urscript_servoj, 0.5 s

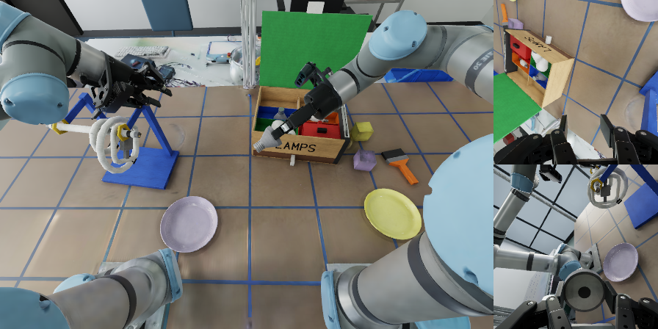R joints 84 -85 98 -44 -40 -95, 356 -59 343, -48 81 -33, 57 1 -82, 55. L joints -69 -72 -114 -69 55 -184, 489 247 354, 39 -48 -79, -21 78 -58, 47. Camera 1 -5 750, 55 3 -83, 1 -100 -2
servoj([1.4715, -1.4859, 1.7109, -0.7715, -0.6977, -1.6557]) # right
rq_move(95) # right
servoj([-1.2063, -1.2637, -1.9957, -1.2117, 0.9526, -3.2091]) # left
rq_move(120) # left

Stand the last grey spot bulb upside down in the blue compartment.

rq_move(212) # right
servoj([-0.9930, -1.4227, -1.7440, -1.4357, 1.3100, -3.5796]) # left
rq_move(121) # left
